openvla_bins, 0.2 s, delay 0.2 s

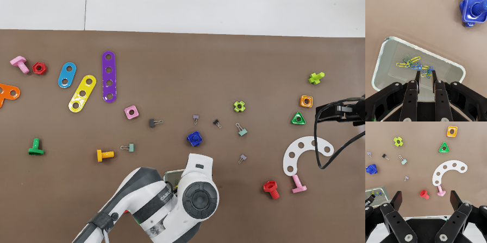R 357 -2 554, -4 17 98, 100 9 2, 87. L 27 200 790, -2 15 99, 85 -52 9, 23. Camera 883, 3 -15 -99

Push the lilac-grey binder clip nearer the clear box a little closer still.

128 128 128 128 128 128 255 84 119 117 128 128 128 65
